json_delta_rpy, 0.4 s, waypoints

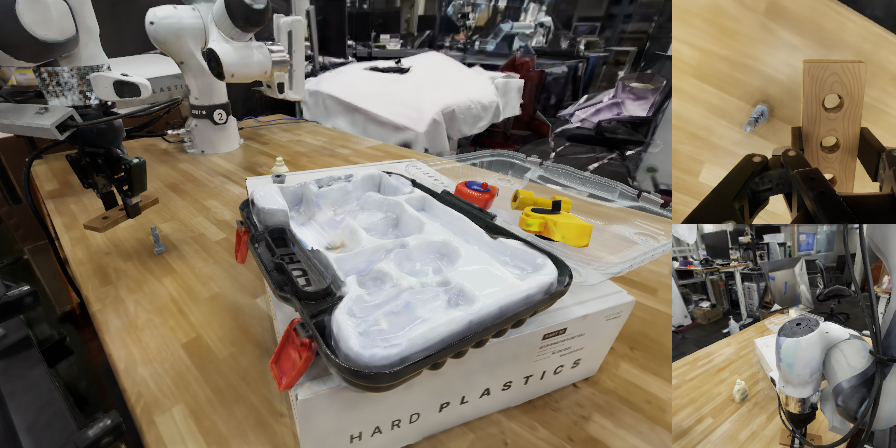R 357 224 74, 0 -1 -100, -34 94 -1, 40. Camera 196 -368 330, 67 55 -50, 64 -77 0

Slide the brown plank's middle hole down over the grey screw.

{"arm": {"position": {"x": 3.8, "y": -13.1, "z": 2.9}, "rotation": {"roll": 0.8, "pitch": 0.0, "yaw": 0.9}, "grip": 0.01}}
